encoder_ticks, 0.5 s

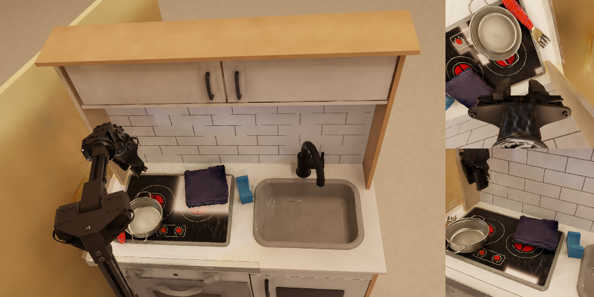R joints 19 11 9 -5 58 44, 340 109 122, 17 -1 -98, 37 93 5, 30. Camera -196 -253 884, 61 16 -78, 11 -99 -12
2268,2169,2147,1986,2713,2552,30

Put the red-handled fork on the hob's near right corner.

2349,2194,2177,1931,2713,2424,29
